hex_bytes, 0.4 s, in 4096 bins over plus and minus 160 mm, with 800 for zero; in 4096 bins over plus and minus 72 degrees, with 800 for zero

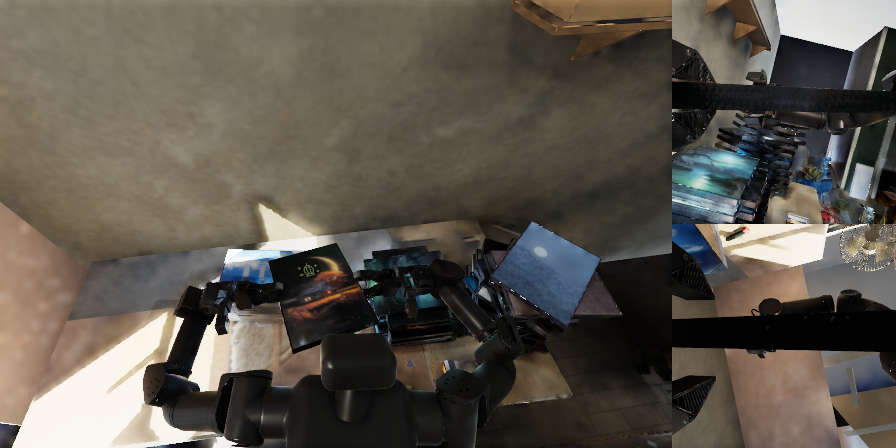R 35 902 460, -100 0 -9, -2 -98 21, 69. L -167 905 443, 100 0 9, 1 98 -21, 21. Camera 1397, 0 78 63, 100 1 0

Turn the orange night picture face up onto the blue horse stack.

7FC7FD7B47FF7FC80152180C7FD7FF800800800FFF
